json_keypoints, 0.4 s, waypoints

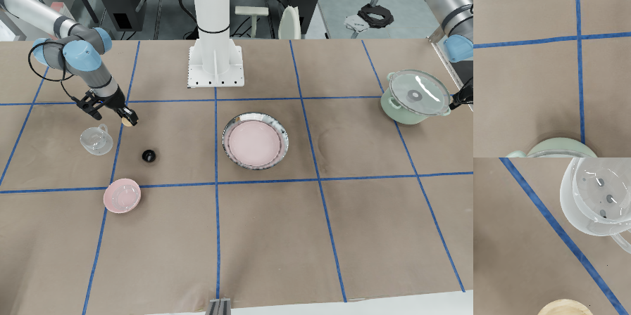R 341 -347 68, 0 0 -100, -61 -79 0, 61. L 446 834 234, -6 9 -99, -6 -99 -9, 87. Camera 857 24 807, -41 6 -91, 6 100 3
{"right": {"points": [340.7, -346.9, 187.7, 365.3, -314.9, 67.6, 315.9, -378.9, 67.7]}, "left": {"points": [453.3, 823.0, 352.8, 443.3, 780.9, 228.7, 449.7, 887.4, 238.3]}}

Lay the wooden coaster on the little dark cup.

{"right": {"points": [453.0, -256.9, 201.2, 460.1, -237.7, 81.3, 445.6, -275.9, 81.2]}, "left": {"points": [453.3, 823.0, 352.8, 443.3, 780.9, 228.8, 449.7, 887.4, 238.3]}}
